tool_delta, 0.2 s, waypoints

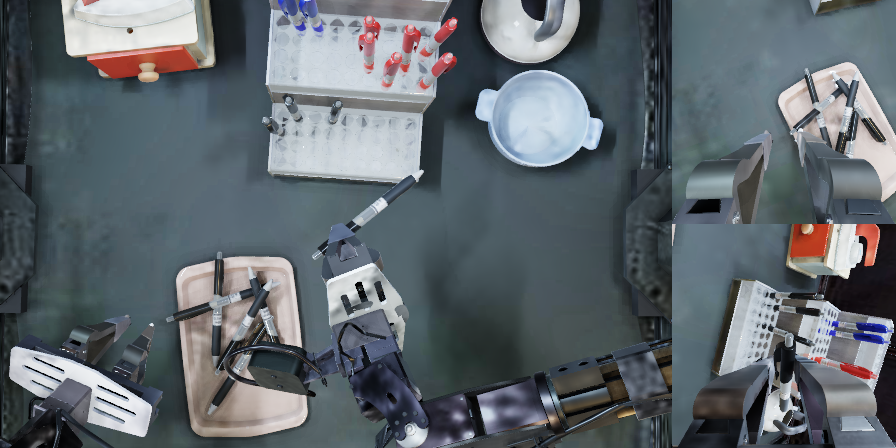R 12 643 -1, -30 63 72, -21 -78 59, 13. L -216 733 -100, 24 88 41, 93 -9 -36, 19. Camera 852, 1 100 2, 100 -1 0

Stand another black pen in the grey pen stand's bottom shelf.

R492511507491500522487 L484504503500491515499
